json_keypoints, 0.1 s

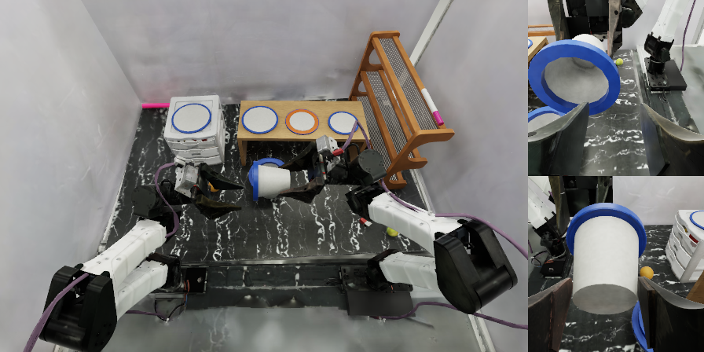R 205 -31 272, -2 99 11, 100 2 0, 67. L 157 91 272, -1 -99 13, -100 1 1, 49. Camera -122 11 846, 51 2 -86, 0 -100 -2
{"right": {"points": [207.0, -149.8, 258.7, 161.3, -31.3, 271.7, 248.3, -29.7, 271.8]}, "left": {"points": [158.4, 209.6, 256.1, 122.6, 91.0, 272.0, 191.6, 90.2, 271.2]}}

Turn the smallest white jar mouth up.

{"right": {"points": [207.0, -149.8, 258.5, 181.6, -30.9, 271.5, 228.0, -30.1, 271.4]}, "left": {"points": [160.6, 188.3, 252.1, 131.3, 68.3, 269.2, 199.3, 71.1, 270.1]}}
